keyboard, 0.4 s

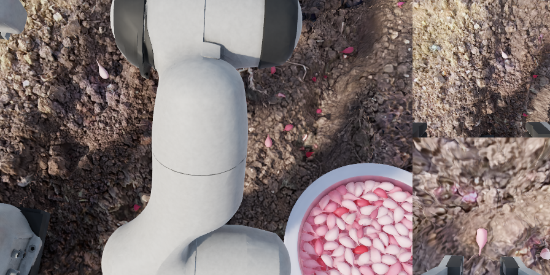R 16 1089 523, 1 100 -2, 65 0 76, 30. L -382 742 389, 0 100 -2, 99 0 -14, 78. Camera 1161, 0 96 26, 100 0 0

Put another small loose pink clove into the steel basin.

R> x1
